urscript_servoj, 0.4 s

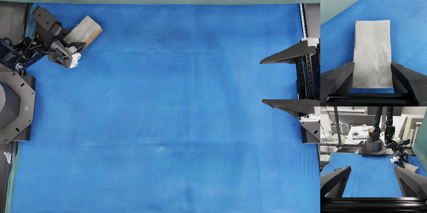R joints 0 -53 71 -2 -17 -1, -2 -184 303, -2 100 -1, 100 2 4, 69. L joints 49 10 76 1 -53 -1, 216 269 18, 57 -52 -64, -68 -74 0, 46. Camera -164 16 811, 21 0 -98, 1 -100 0
servoj([-0.0026, -0.9269, 1.2350, -0.0386, -0.3048, -0.0258]) # right
rq_move(0) # right
servoj([0.8473, 0.1735, 1.3282, 0.0234, -0.9192, -0.0134]) # left
rq_move(84) # left

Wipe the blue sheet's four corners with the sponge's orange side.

servoj([0.9052, 0.2004, 1.3097, 0.0126, -0.9062, -0.0107]) # left
rq_move(126) # left
